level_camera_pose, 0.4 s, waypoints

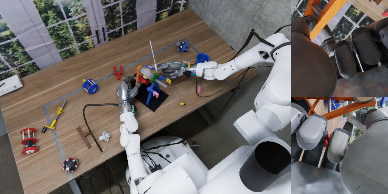R 64 925 703, -90 -12 -42, 33 -82 -47, 12, tips -53 -144 232, -53 -164 233, -24 -130 145, -1 -129 144, 15 -131 138. L -42 969 666, 65 26 71, -75 6 66, 10, tips -51 159 218, -51 177 218, -26 152 124, -7 162 127, 13 158 114. Camera 1093, 0 87 50, 100 0 0
R516731426410488458533418453012t500500500i500500500m500500500r500500500l500500500 L489742416565526571425506566010t500500500i500500500m500500500r500500500l500500500

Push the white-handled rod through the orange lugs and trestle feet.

R516731426410488458533418453000 L489741417564526572425502566000
